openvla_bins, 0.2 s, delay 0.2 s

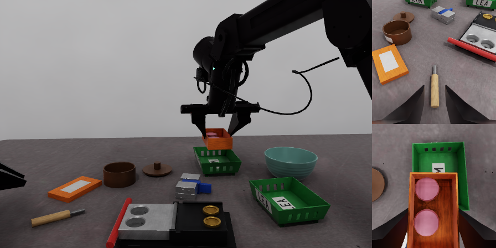R 71 24 749, -4 74 68, 100 -2 8, 53. L -281 93 539, 73 37 57, 54 20 -82, 24. Camera 307, 0 -97 -23

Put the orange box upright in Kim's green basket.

129 132 139 128 128 128 116 128 128 128 128 128 128 68
